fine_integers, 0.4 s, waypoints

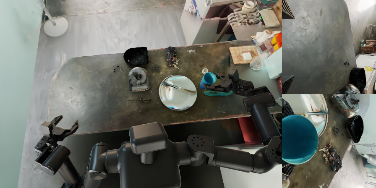R 414 -437 152, 54 58 -61, 73 -69 -1, 72. L 267 441 137, 74 -32 -59, -38 -93 2, 103. Camera 52 13 1136, 30 -2 -95, -10 -99 -2
41399,-43665,15202,-23379,-10010,-11409,7213,26694,44097,13738,25907,-4917,13119,10300

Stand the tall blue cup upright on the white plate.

36873,-27680,15221,-23228,-10229,-11488,3106,26694,44097,13739,25907,-4917,13119,10300
